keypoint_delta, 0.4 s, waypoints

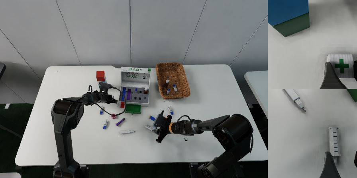R 135 907 327, -51 81 28, 49 0 87, 36. L -160 930 538, 18 86 49, 94 0 -34, 33. Camera 963, 1 84 55, 100 -1 0

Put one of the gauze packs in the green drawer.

R500500500 L513453470493503495513506487
